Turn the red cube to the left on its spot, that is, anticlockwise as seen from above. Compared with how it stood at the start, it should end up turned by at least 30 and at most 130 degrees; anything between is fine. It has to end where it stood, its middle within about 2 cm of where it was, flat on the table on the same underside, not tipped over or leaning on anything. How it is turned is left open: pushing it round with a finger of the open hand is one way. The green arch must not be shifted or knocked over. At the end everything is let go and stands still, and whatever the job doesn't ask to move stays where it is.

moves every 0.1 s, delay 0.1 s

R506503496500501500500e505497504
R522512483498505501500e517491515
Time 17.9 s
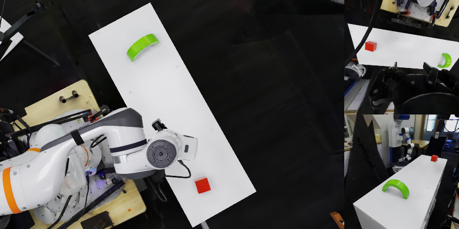C585 R501786250505599511442494581088e380715214

R543526463497510501500e538484528
R563544438495515503500e562480539
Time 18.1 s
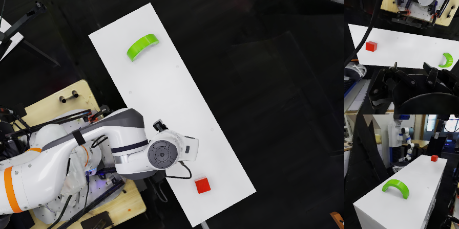C585 R503788248506599511444494583088e382714215

R575560416493517504500e586480542
R559548434495512505500e574485532
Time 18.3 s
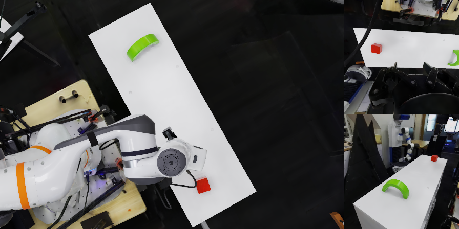C585 R511794239507599508452496587088e388712220

R556555428495511506500e584492525
R550558425496511505500e585499515
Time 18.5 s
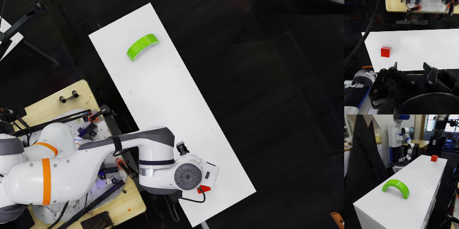C585 R519803227505600504459498591088e399710225

R544558421497511504500e581504508
R532548435498508504500e566507502
